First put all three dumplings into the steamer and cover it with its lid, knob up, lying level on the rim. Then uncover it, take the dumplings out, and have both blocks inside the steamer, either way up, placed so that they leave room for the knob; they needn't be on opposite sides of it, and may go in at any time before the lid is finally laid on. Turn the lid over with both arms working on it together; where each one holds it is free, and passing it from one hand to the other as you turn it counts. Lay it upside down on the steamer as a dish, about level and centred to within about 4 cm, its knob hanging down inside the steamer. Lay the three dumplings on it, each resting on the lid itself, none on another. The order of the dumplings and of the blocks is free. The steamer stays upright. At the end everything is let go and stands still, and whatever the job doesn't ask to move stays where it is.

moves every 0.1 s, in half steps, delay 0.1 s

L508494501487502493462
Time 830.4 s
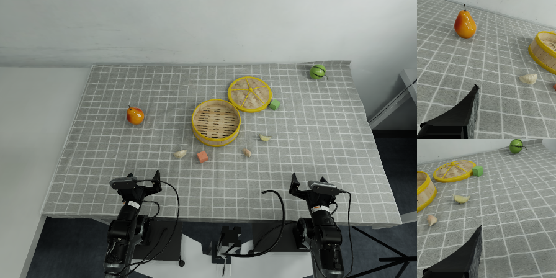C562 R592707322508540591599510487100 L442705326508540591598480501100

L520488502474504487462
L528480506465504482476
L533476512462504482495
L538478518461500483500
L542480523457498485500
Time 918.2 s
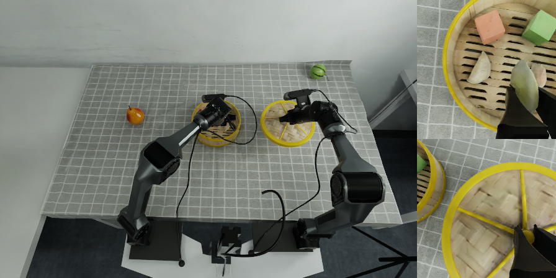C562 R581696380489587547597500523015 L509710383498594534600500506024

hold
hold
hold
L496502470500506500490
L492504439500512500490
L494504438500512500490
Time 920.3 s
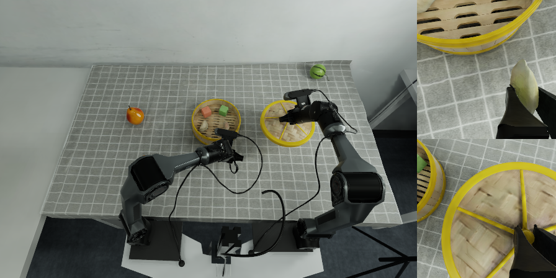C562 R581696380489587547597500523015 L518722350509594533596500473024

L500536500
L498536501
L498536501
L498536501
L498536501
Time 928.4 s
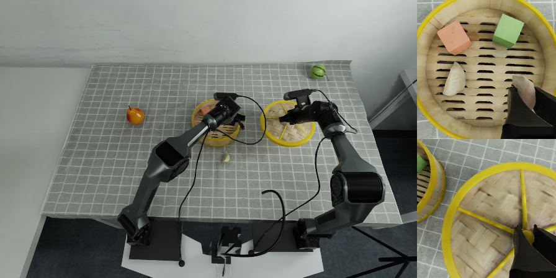C562 R581696380489587547597500523015 L519711386502594535600501492019

L501492494
L499492496
L500492497
L500492500
L501496502
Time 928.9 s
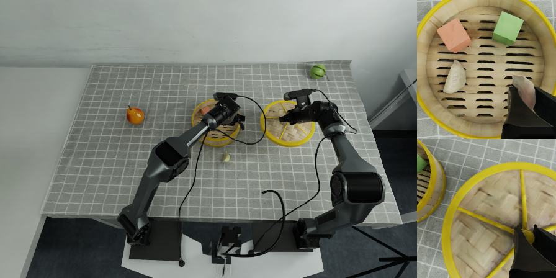C562 R581696380489587547597500523015 L519711385502594534600500492019

hold
hold
hold
hold
L483504475500504500490
L466504451500506500490
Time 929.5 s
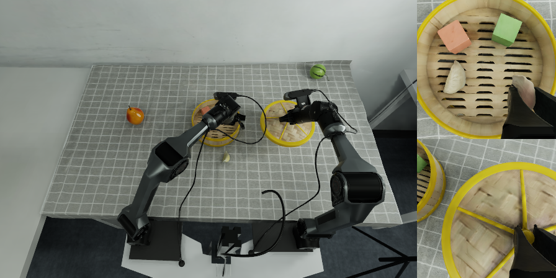C562 R581696380489587547597500523015 L519710385503594534600500491019

L467504452500506500490
L467502449503508497490
L463504445503510497490
L457506437503510497490
L456504435503510497490
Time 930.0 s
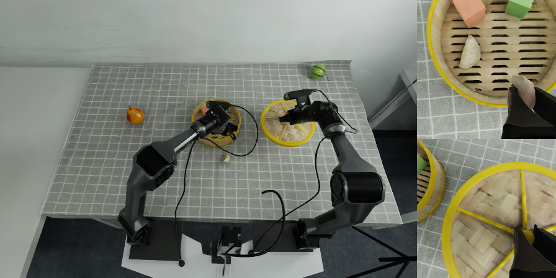C562 R581696380489587547597500523015 L510710372504595532599501486019

L455504434504512499490
L455504434503512500490
L462526440503512500490
L469546445503512500490
L476556455504512499490
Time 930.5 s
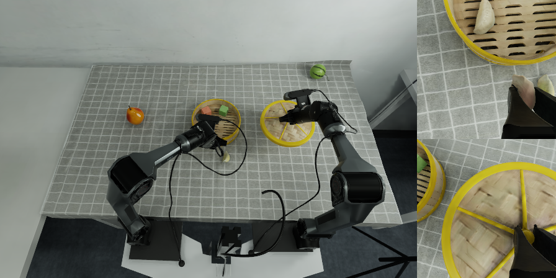C562 R581696380489587547597500523015 L501711358506595532598500480019

L486562470503510497490
L493560485503506497490
L497554493503504497490
L496550495
L497540497
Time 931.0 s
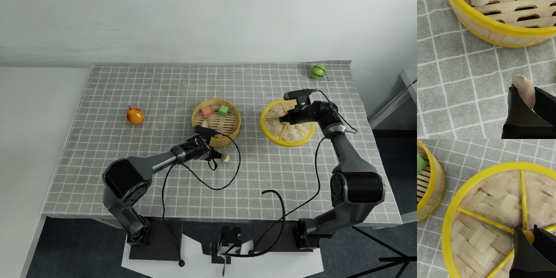C562 R581696380489587547597500523015 L497721352509594533597500474019

L499538498
L500534500
L500534500
L499534498
L499532498
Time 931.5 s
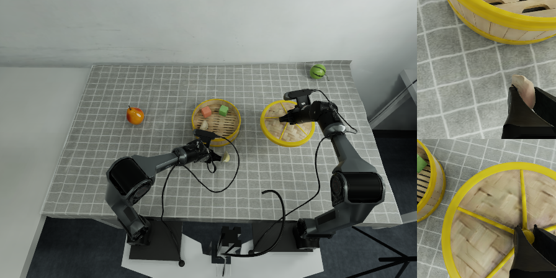C562 R581696380489587547597500523015 L497726352509594533596500473019

L499532498
L497530500
L497526500500502500520
L499520498500502500520
L497516500498500501514
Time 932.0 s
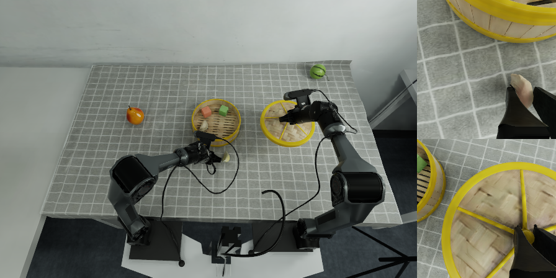C562 R581696380489587547597500523015 L498729352509594533596500473030

L496514498
L496514498
L496514498
L496510498
L497508500
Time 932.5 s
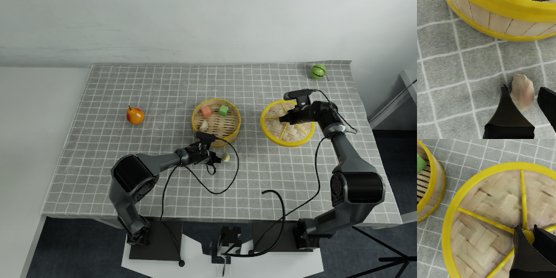C562 R581696380489587547597500523015 L498731352509594533596500473037

L497504500
hold
hold
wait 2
L497462497
L497426493
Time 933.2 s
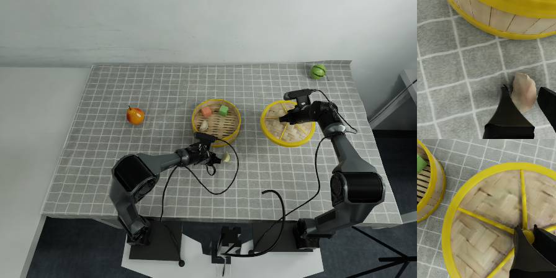C562 R581696380489587547597500523015 L497731352509594533596500473037

L493394513496502501517
L493382536490504503517
L494410559487506503509
L494444569485506504500
L495472573485506504500
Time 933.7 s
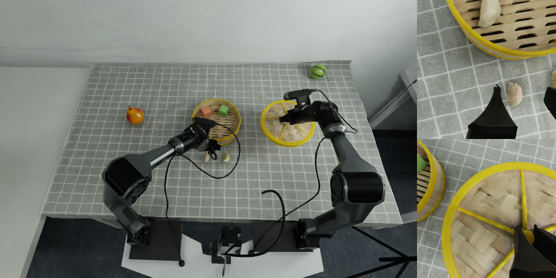C562 R581696380489587547597500523015 L496713359508595530596500472053

L496486575484506505500
L496488575484508505500
L497488569485508504500
L498488545490506503500
L500490536493506501500
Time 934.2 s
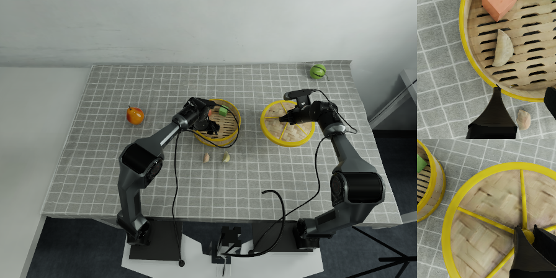C562 R581696380489587547597500523015 L495712377506598521596501471053

L502490532494506499500
L502488532496506498500
L503490526
L502490522
L503490516
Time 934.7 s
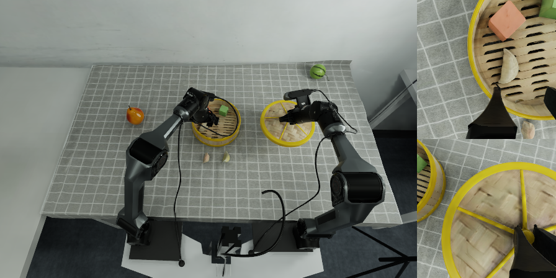C562 R581696380489587547597500523015 L495711384506598519595500469053

L503490513
L504490512
L503490510
L503492510
L504492505
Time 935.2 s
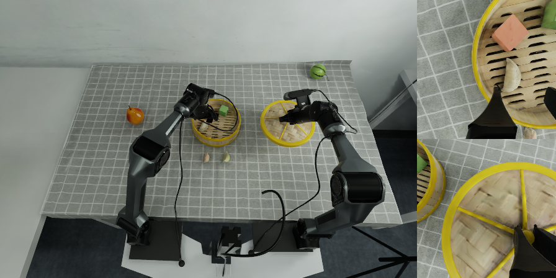C562 R581696380489587547597500523015 L495711388506598519595500469053

L504492499
L503492495
L503492495
L503492495
L505492493
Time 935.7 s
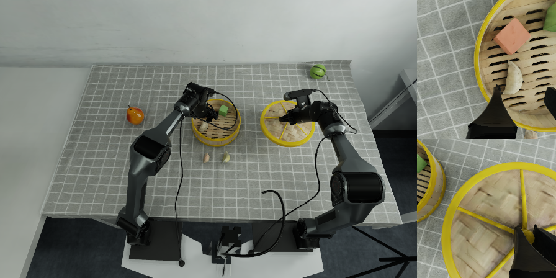C562 R581696380489587547597500523015 L494711389506598519595500469053

L505492496
L503494497
L502496499
hold
hold
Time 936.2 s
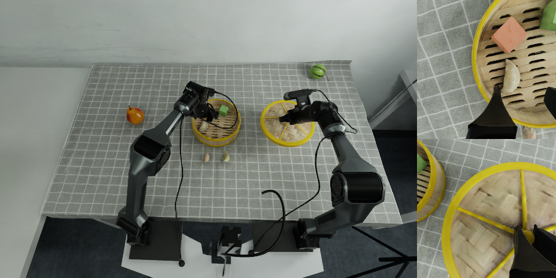C562 R581696380489587547597500523015 L495710389506598518595500468053

L502528506497500503500
L503556510491500505500
L504576515491500505500
L503582513493500503500
L504564512
L504548512
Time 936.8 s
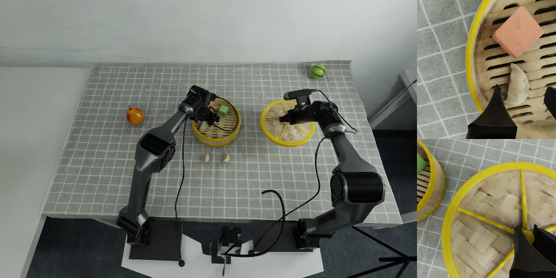C562 R581696380489587547597500523015 L496721390504599512595500468053

L502530509502500499460
L501518504502500499460
L500512503502500499460
L500510503503500500479
L500508503503500500480
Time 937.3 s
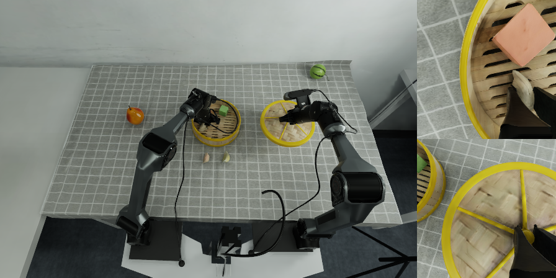C562 R581696380489587547597500523015 L496725390504599513595500467021

L498508504500500500480
L497472500
L496440495
L497414493506500498490
L494398489512500496490
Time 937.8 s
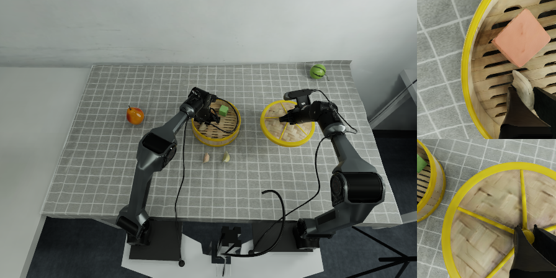C562 R581696380489587547597500523015 L496722391505599513595500467021

L497422493511500494490
L496456495506500498490
L496486495
L495498494
L495498494
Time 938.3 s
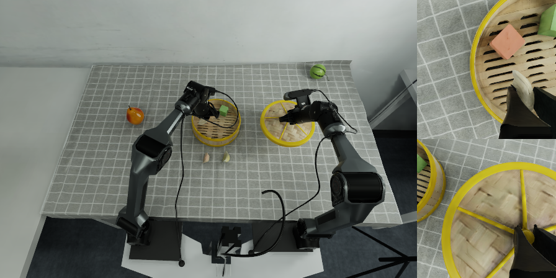C562 R581696380489587547597500523015 L496711390508598519595499467021

L495498494
L496498495
L496498498
L497496500
hold
hold
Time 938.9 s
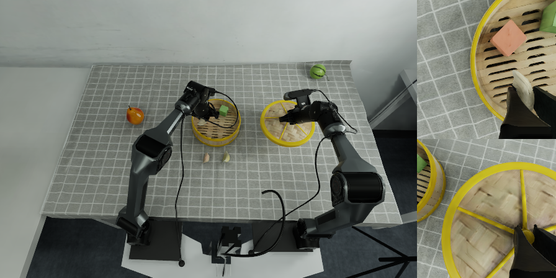C562 R581696380489587547597500523015 L495711390507598517595499468021

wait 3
L487488477
L472478453498498501490
L470476450
L466490448500496500490
L464506442500496500490
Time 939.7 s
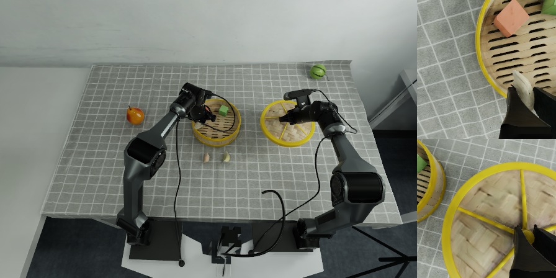C562 R581696380489587547597500523015 L491707382506599515595500467021

L459518436499494498490
L472516456
L476530463502494499490
L478546463500494500490
L474562454500494500490
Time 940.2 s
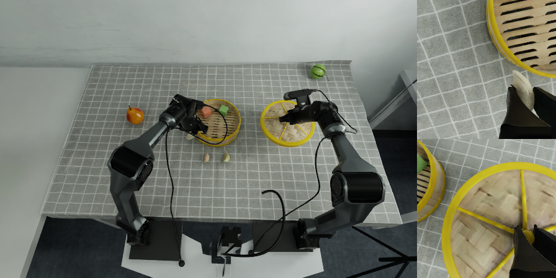C562 R581696380489587547597500523015 L483709370504599514595500469021

L481548469
L489550483502496499490
L495552494
L495558494502496499490
L495556494
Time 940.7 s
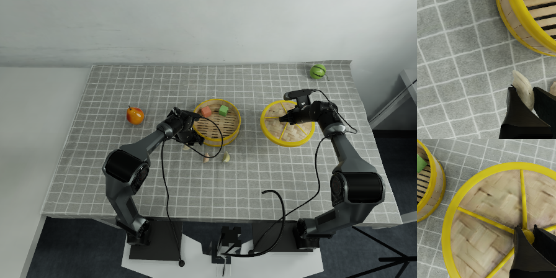C562 R581696380489587547597500523015 L480719364504599513596500471021

L497544497
L500540500
L501536502
L501536502
L500536500
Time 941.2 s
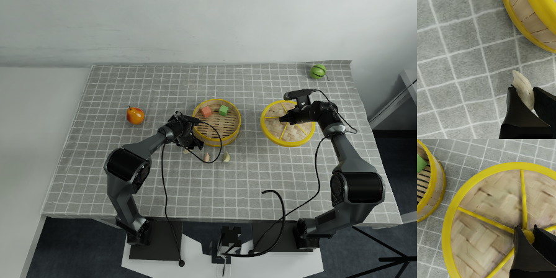C562 R581696380489587547597500523015 L479725363504599514596500471021

L500534500
L500534500
L501532502
L501528502
L500522500497496500519
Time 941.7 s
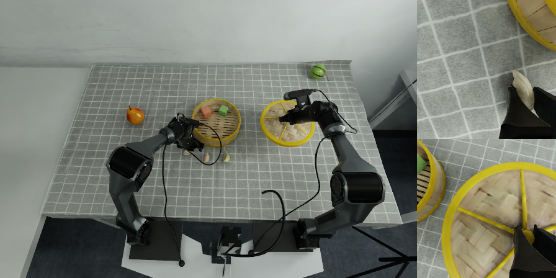C562 R581696380489587547597500523015 L479729363504599514596500471021

L500516500497496500519
L499514498497498500516
L500514500
L500514500
L502512499
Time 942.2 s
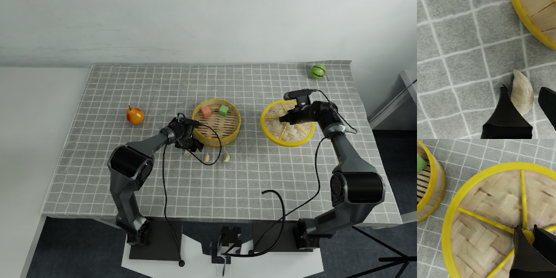C562 R581696380489587547597500523015 L479731363503599513596500471039

L503506500
hold
hold
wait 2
R485496497500510513490 L499476496
R472490494500518526490 L499450496
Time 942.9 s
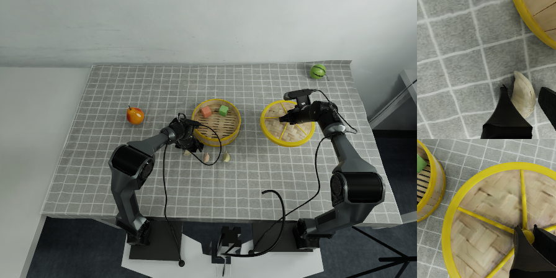C562 R581696380489587547597500523015 L479732363504599513596500472039

R461484493499524537490 L497424493
R454480494499526540490 L497404493
R466484496500518528490 L496426495
R466484496498518530490 L514456486494492489500
R462482494498520532490 L531480478485484478500
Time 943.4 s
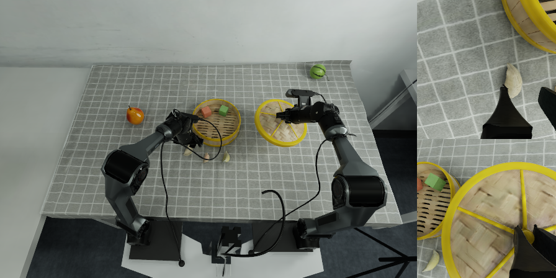C562 R575693379478584549598520509015 L479720363504599513596499473039

R455478495496524539490 L546484474481480469500
R454474494495526542490 L551480474478478466500
R453472496495524545490 L554478475478480466500
R454470494495524545490 L556476478478480466500
R455468495494524543490 L558474479477482465500
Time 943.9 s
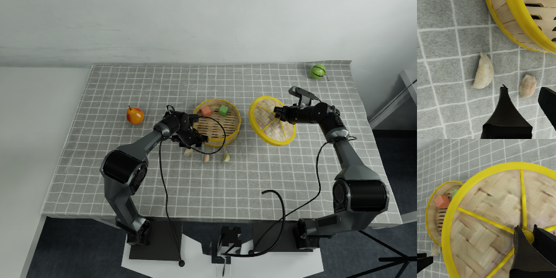C562 R568689378466579551589544492015 L488718358523597503597477490039

R456466497494524543490 L557470482477482465500
R458466495492524545490 L558466486477482465500
R458464495492522545490 L560462488478484463500
R461462496492522545490 L558456492480484462500
R461460496492520545490 L557452495479484461500
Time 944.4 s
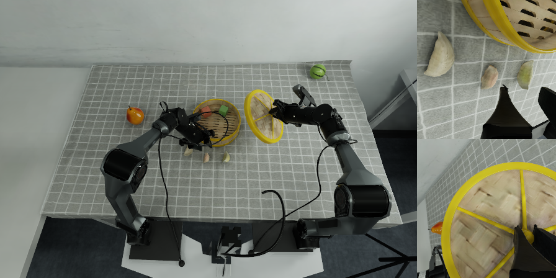C562 R560682377453569555570567476015 L500713356546588495588454510039

R463460496489520544490 L556448499481486461500
R463460496489520544490 L555444502481486461500
R465458495488518546490 L553440506483486460500
R465456495488518546490 L552436507483486460500
R467454494488518546490 L547430511485488458500
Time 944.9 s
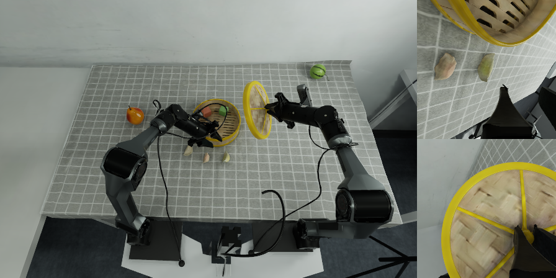C562 R555675377444559558547581464015 L509705357566574493573437528039

R468454492486516547490 L544426513486488457500
R471454493488516548490 L539422517486488457500
R472454494488514548490 L538420521488488456500
R475452494486514547490 L533416525488488456500
R478450495486514547490 L528414526489488455500
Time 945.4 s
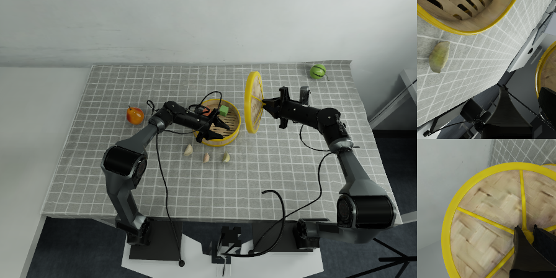C562 R550665376435543563512587453015 L518692362586551497546424546039

R479450493486512547490 L523412528492488455500
R481450492485512548490 L518410529492488455500
R485464494489506534490 L512434518498494468500
R488480494493502521490 L507456505501500482500
R491492495498500510490 L505476496504504492500
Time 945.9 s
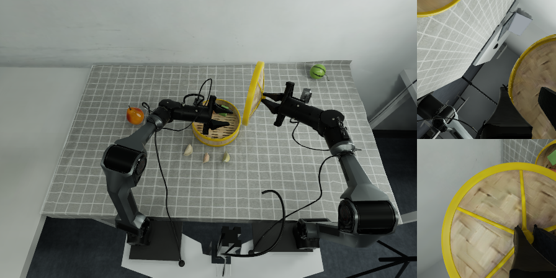C562 R547657376431530566485583446015 L521679369596528506520420556039

R491496495 L504482492503506495500
R492496496 L504484492503506495500
R492496496 L504484492503506495500
R493498498 L504486492505506496500
R495498497 L502492496
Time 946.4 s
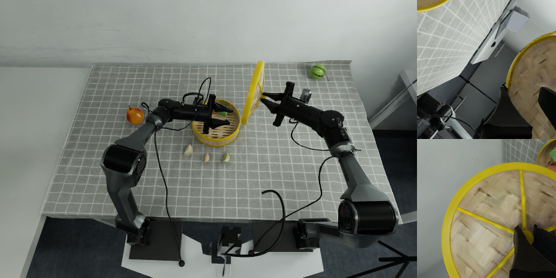C562 R547656375431529566482582446015 L521677369597526505519419555039

L500496497
hold
hold
hold
L519506492499500498500
L537508486499502496500
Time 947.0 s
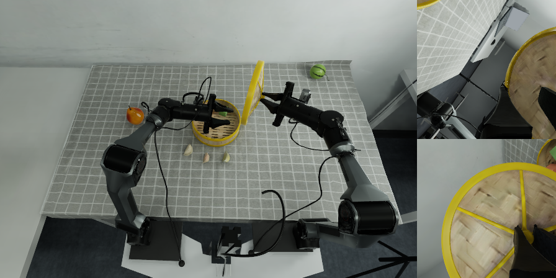C562 R546656375431529566482582445015 L522676369597525504519418554039

L546512481
L536514487
L529516492
L526514494
L525512493497498503500
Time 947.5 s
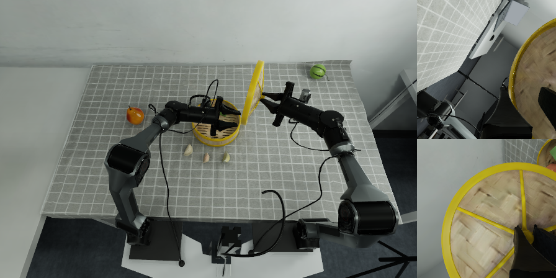C562 R546656375431529566482582445015 L528676366598522502517417553039

L522512492
L521510494
L520508497
L520508497
L517508496
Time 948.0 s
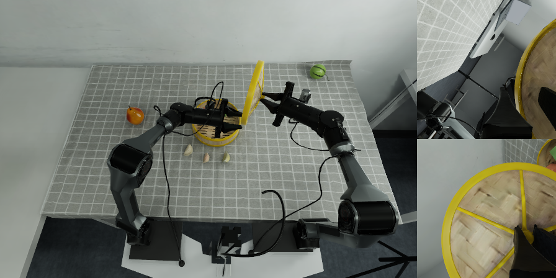C562 R546656375431529566482582446015 L532677364598522501518417553039

L513506500498498501461
L508504501498498501461
L505504503500498500475
L504504502500498500493
L504504502500498500493
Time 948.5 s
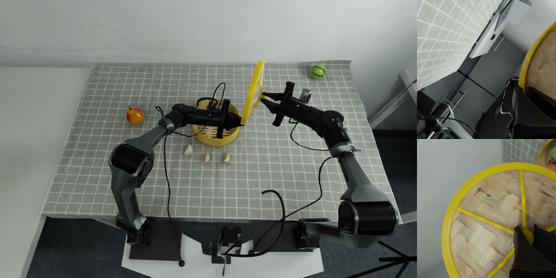C562 R547656375431528566481582446015 L534677364598522502517418554008

L503504500501498502493
L503504500
L503504500
L503504500
L502504499
R496502498
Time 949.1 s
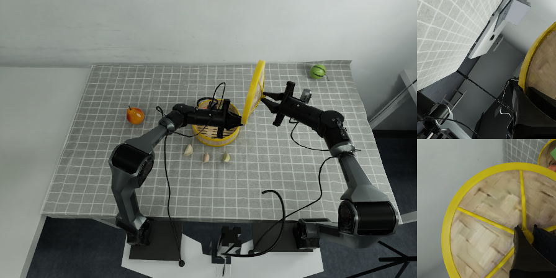C562 R547656376431528567481582446015 L534677364598521502517418554008

R496502498
R496500498
R496500498
hold
hold
hold
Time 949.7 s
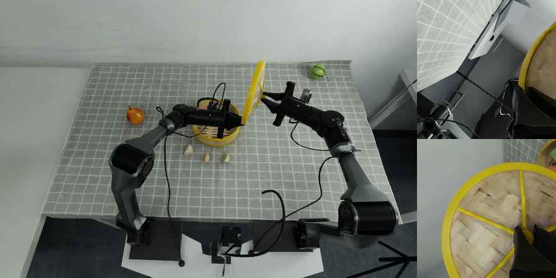C562 R547656376431528567481582446015 L534678364598522503517418554008

hold
R497500500500498500531
R497500500500498500531
R499500498500498500523
R504500502500500500505 L502494493
R505500503 L502492493
